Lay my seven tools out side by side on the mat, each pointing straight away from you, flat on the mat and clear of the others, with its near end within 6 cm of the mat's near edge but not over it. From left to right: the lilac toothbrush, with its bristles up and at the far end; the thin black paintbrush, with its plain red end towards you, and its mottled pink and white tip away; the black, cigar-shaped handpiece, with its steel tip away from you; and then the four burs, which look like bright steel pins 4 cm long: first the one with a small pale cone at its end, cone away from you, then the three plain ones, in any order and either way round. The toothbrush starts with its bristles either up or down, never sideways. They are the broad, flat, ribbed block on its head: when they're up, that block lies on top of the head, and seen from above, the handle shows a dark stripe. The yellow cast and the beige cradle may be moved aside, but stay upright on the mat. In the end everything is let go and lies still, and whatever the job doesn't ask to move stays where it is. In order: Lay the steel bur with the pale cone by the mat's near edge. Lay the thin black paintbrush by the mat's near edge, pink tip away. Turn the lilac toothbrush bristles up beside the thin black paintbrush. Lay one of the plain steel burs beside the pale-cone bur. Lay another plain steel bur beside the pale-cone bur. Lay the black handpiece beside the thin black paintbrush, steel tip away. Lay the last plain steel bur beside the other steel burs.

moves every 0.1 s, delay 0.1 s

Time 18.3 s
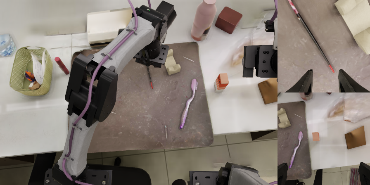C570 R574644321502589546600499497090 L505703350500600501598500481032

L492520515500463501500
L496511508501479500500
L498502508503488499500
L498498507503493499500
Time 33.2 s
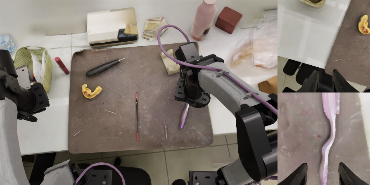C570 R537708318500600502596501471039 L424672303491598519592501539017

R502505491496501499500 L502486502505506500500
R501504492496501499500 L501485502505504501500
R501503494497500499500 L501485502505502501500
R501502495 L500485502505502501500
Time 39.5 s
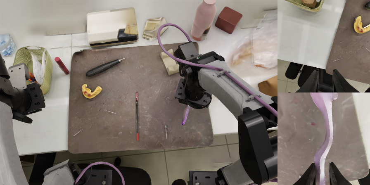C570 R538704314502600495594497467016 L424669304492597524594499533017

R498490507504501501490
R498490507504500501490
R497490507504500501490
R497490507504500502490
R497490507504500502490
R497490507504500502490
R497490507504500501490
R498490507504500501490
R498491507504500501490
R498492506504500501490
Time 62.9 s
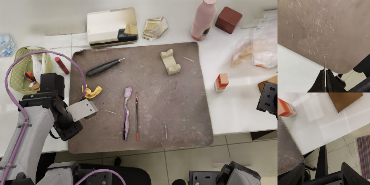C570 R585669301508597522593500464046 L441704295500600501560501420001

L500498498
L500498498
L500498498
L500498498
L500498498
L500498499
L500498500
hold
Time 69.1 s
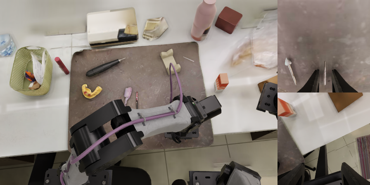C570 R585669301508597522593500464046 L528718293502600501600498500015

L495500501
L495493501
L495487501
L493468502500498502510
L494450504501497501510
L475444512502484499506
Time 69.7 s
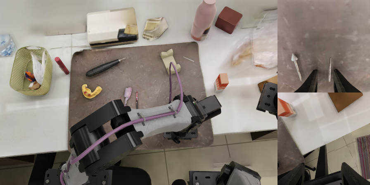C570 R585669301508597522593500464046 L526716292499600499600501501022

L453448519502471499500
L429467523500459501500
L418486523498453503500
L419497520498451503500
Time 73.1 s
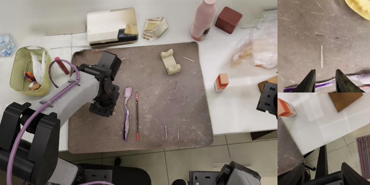C570 R585669301508597522593500464046 L470710313500600500530500595024

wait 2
L499503499
L499506498
L499507498500501500500
L500508499
L500508500
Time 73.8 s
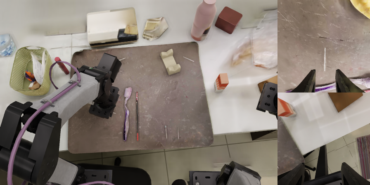C570 R585669301508597522593500464046 L469711312499600499530501595024

L501507500501502500500
L501508500
L501508501
L501508501
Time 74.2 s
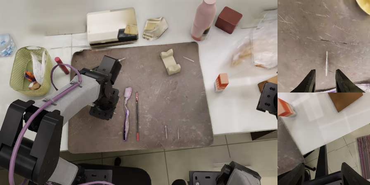C570 R585669301508597522593500464046 L469714311499600499530501595024

L501508501
L502507502
L502507502
L502508502
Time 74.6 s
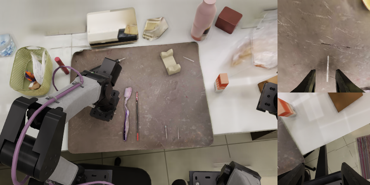C570 R585669301508597522593500464046 L469717311499600499530501595024

L502508502
L501508502
L500500500500500500500
hold
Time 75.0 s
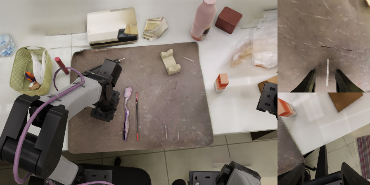C570 R585669301508597522593500464046 L469718311499600500530501595024

L500499500
L500498500
L500497499
L500496499
L500495499
L500494499
L500494499
L500495499
L500496499
L500496499500500500480
L500496499500500500480
L500496499500500500491
L500496499
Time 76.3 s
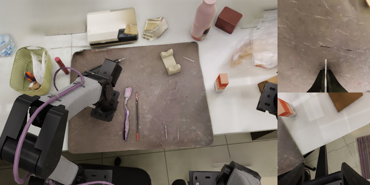C570 R585669301508597522593500464046 L469718311499600500530501595002

L500496499
L500496499
L500490500
L501483501
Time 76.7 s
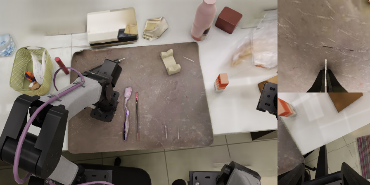C570 R585669301508597522593500464046 L469718311499600499530502596001

L501467503501501499500
L502453506502502499500
L501455506501503499500
L499464501
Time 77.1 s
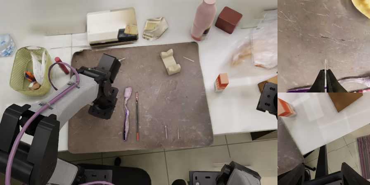C570 R585669301508597522593500464046 L469708312500600501530499595001

L497482495497503501500
L498492494497502501500
L499496498
L501496502
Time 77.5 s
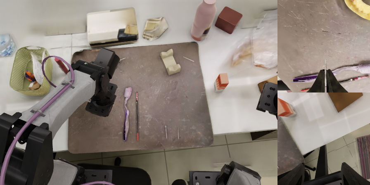C570 R585669301508597522593500464046 L469703311499600499531501595001

L501496504
L501496504
L501496505
L501495505
L501496504
L502496505
L502496505
L502496505
L501496505
L501496505
L501496505
L502496505
L502496505
L502496504
L501497503
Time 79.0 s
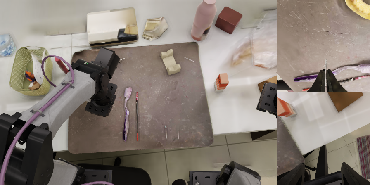C570 R585669301508597522593500464046 L469702311499600499531502595001

L501497503
L501497503
L501497503
L501497503
L501497503
L501498502
L501499501
hold
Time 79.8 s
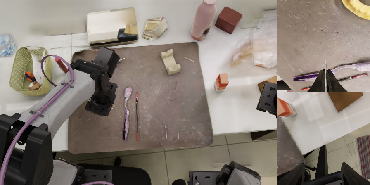C570 R585669301508597522593500464046 L469702311499600500532501595001

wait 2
L509498498500505500500
L518496496500510500500
L541494489500522500500
L559494483500532500500
L573498477499539500500
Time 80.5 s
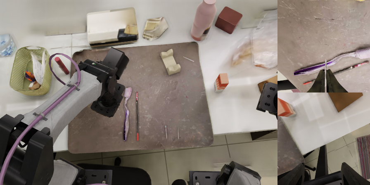C570 R585669301508597522593500464046 L477699310500600502545498589001

L576503476498541502500
L576507475497542503500
L576507475497543503500
L576507476498544503500
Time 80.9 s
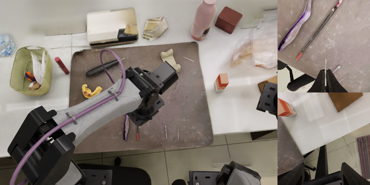C570 R585669301508597522593500464046 L504698302502600502581497559001

L576507476498545503500
L566524477498541503500
L555540480498536504500
L529552486498524504500
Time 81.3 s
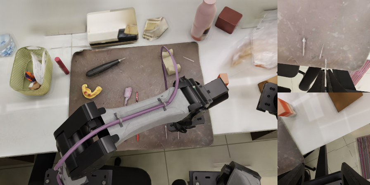C570 R585669301508597522593500464046 L530699295503600502598497517001

L515554494498514503500
L507543500499506500500
L503537501
L501531500
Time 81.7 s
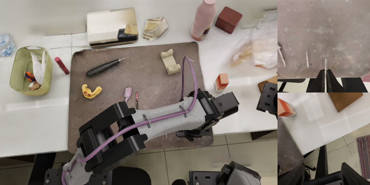C570 R585669301508597522593500464046 L535711293500600501600500501001

L500528499
L499523499
L498520498
L497518498
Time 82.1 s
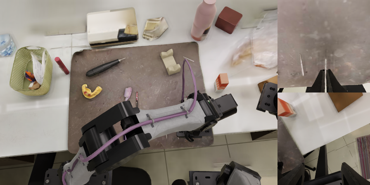C570 R585669301508597522593500464046 L536714293502600501600498501001

L496518497498500503500
L495518497498500503500
L495518497498500503500
L495518497498500503500
L495518497498500503500
L495517497498500503500
L495518497498500503500
L495518497498500503500
L495517497498500503500
L495518497498500503500
L495518497498500503500
L495518497498500503500
L495517497498500503500
L495518497498500503500
L496515497
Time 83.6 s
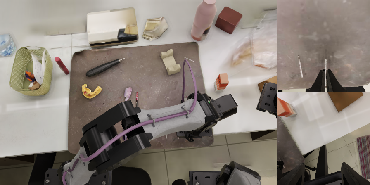C570 R585669301508597522593500464046 L536715293501600501600499501001

L497512498
L497510498
L497510498
L497510498
L497510498
L497510498
L497509498
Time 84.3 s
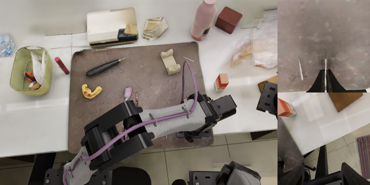C570 R585669301508597522593500464046 L536716293501600501600499501001

L498506498
L500503499
hold
L501502500
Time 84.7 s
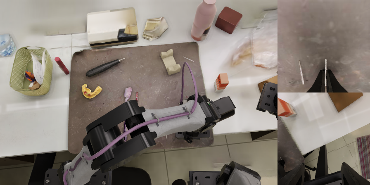C570 R585669301508597522593500464046 L535718292499600500600501500001

L501504500
L501505500
L501506500
L501506500500500499514
L501506500500500499514
L502506500500500499509
L505506500
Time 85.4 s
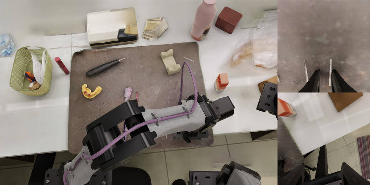C570 R585669301508597522593500464046 L534718292497600500600503501014

L505506500
L505506500
L506499500
L505492500
L505471501500500497533
L505451502500501497533
L491439517501508495517
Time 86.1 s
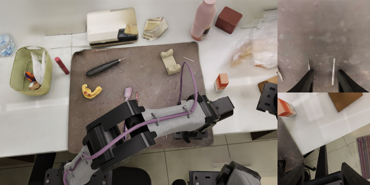C570 R585669301508597522593500464046 L533717292495600499600505501038

L471434531501516495500
L446449544501523497500
L433468550500529499500
L427486547499534502500
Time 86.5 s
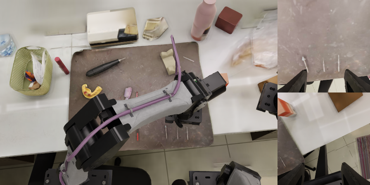C570 R585669301508597522593500464046 L525702304501600501599499489047

L430492546500537501500
L435489547501540499500
L438486550502541497500
L440484552503541497500
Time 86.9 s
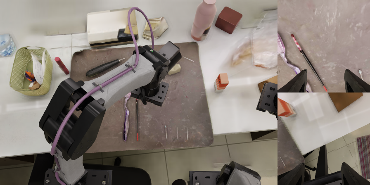C570 R585669301508597522593500464046 L501703320498600497593501462047

L439485553503541497500
L440485554503542497500
L440488556503542498500
L442496552501541499500
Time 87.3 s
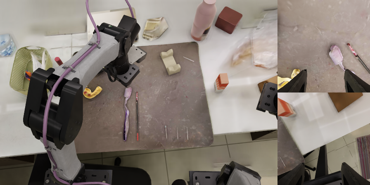C570 R585669301508597522593500464046 L479701338500600499576499435047

L443500548500540500500
L461506533500531500500
L478511519500523500500
L494507507500515500500
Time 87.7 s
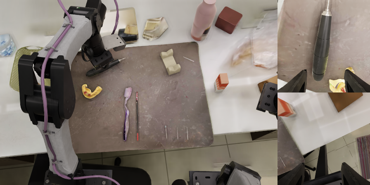C570 R585669301508597522593500464046 L460704352500600498554499416047

L503501506502510499500
L503497506503505499500
L503495505503503499500
L503496504
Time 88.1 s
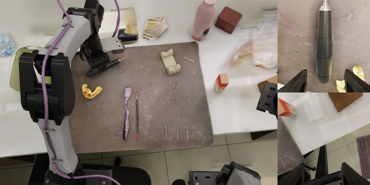C570 R585669301508597522593500464046 L459706353500600498545498411047

L503496503
L503495503
L503495502
L503495502
L503495502
L503495502
L503495502
L503495502
L502495502
L502496502
L502496502
L502496502
L502496502
L502496502
L502496502
L502496502
L502496502
L502496501
L502496502
L502496502
L501496502
L501496502
L501499502
L501502501
L501504501
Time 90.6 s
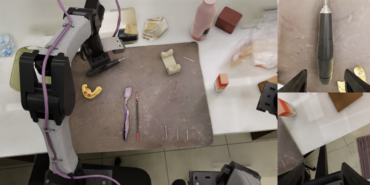C570 R585669301508597522593500464046 L460706354500600499544499410047

L500506500
L500508499
L500508498
L500510498500501500500
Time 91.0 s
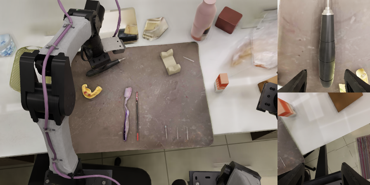C570 R585669301508597522593500464046 L460707354500600500544500410047

L500511498
L500510499
L500511499
L499512499
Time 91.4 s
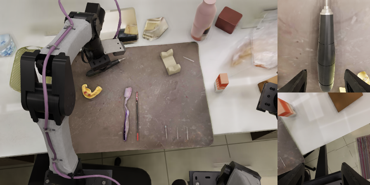C570 R585669301508597522593500464046 L460709354500600500543500410047

L499512498
L499513498
L499515498
L499515498
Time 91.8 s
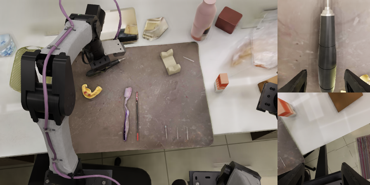C570 R585669301508597522593500464046 L460711354500600502543501410047

L499517498
L499518497
L499518496
L499518496
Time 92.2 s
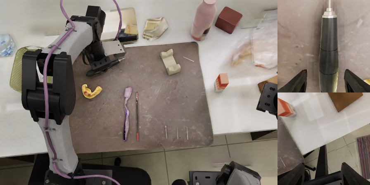C570 R585669301508597522593500464046 L460713354500600502543502410047

L499518497
L499518497
L499519496
L499519496
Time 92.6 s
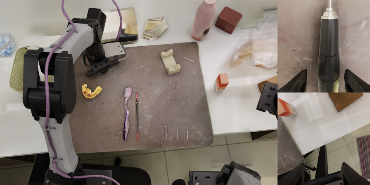C570 R585669301508597522593500464046 L460715354500600502543502410047

L499518496
L499518496
L499518496
L499517496
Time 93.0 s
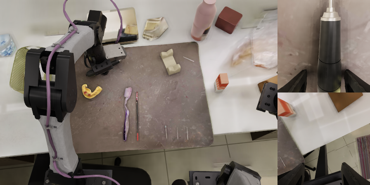C570 R585669301508597522593500464046 L460718354500600502543502410047

L499520496
L500500500500500500500
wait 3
L500501501500500500460
L500501501500500500460
L500501502501500500472
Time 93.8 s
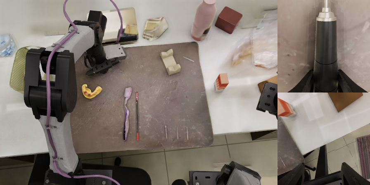C570 R585669301508597522593500464046 L460718354501600501543501410028

L499501502501500500473
L499501501500500500473
L499501501500500500473
L499494501
L499487500
L498471499499499500490
L498455498498499501490
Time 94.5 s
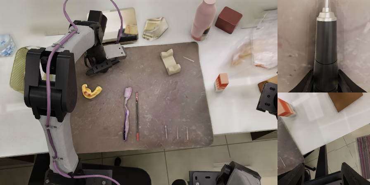C570 R585669301508597522593500464046 L460718354500600501542501409027

L498450500
L498452498
L497465495
L497476494
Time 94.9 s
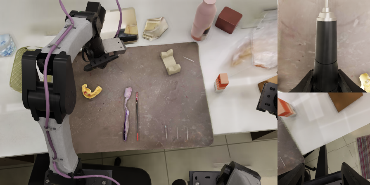C570 R585669301508597522593500464046 L460709355500600500542500409027

L498483497
L498484500
L498484502
L498484502
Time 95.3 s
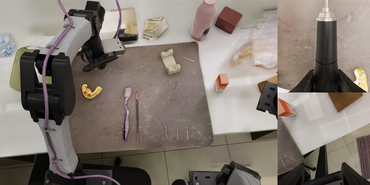C570 R585669301508597522593500464046 L460707353500600498542498409027

L498484503
L498484503
L498484503
L499484503
L498484503
L498484503
L498484503
L498484503
L498484503
L499485503
L499487503
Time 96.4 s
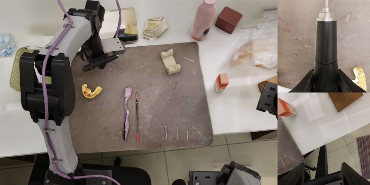C570 R585669301508597522593500464046 L460706353500600498542499409027

L499493502
L499498500
hold
hold
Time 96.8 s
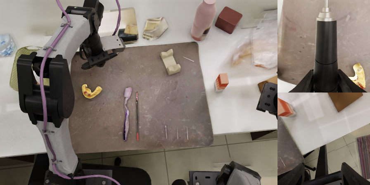C570 R585669301508597522593500464046 L460703354500600500542500409027

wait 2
L505498494499495500490
L511496487499491500490
L528495468499479500490
L542495450499469499490
L552499438499461499490
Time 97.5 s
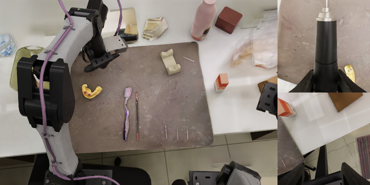C570 R585669301508597522593500464046 L464701348499600500552500414027

L556502438500454499490
L556506441501449499490
L555508442501446499490
L554509441501445499490
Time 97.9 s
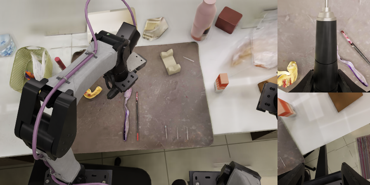C570 R585669301508597522593500464046 L483699327499600500578501438027

L554508441500444499490
L546525449500449499490
L538543458500454499490
L520553476499466500490
